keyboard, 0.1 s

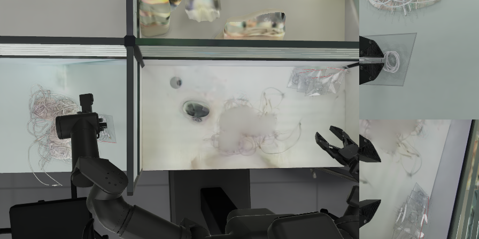R 682 991 -66, -27 71 65, 92 1 38, 64. L -289 1133 -51, 1 100 -6, 99 0 14, 11. Camera 1162, 6 100 -2, 100 -6 0

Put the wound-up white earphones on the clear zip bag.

L> f2 x11
